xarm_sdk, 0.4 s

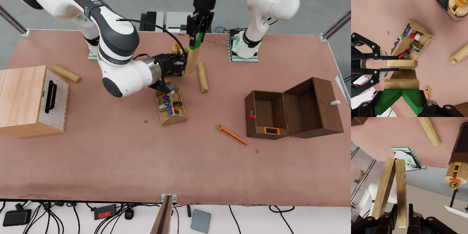R 370 54 396, -68 61 -40, -48 -79 -39, 22. L 355 108 454, 42 -10 -90, -68 62 -38, 61. Camera 836 32 936, -32 -1 -95, -2 100 0
right.set_servo_cartesian([370.5, 54.1, 396.4, -135.7, 56.2, 7.7])
right.set_gripper_position(208)
left.set_servo_cartesian([354.9, 107.6, 454.5, -157.0, 11.0, -127.7])
left.set_gripper_position(584)

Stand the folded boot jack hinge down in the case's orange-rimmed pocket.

right.set_servo_cartesian([370.7, 52.8, 396.7, -135.0, 56.2, 8.4])
right.set_gripper_position(214)
left.set_servo_cartesian([354.9, 109.4, 452.4, -157.1, 11.0, -127.2])
left.set_gripper_position(197)
